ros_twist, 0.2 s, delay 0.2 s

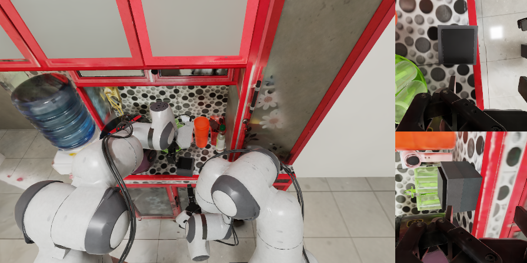R 394 28 47, 94 15 -31, -31 -5 -95, 80. L 504 93 208, -1 -9 -100, -99 13 0, 81. Camera -43 -24 1075, 63 1 -78, -1 -100 -1

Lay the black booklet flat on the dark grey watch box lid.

finished: true
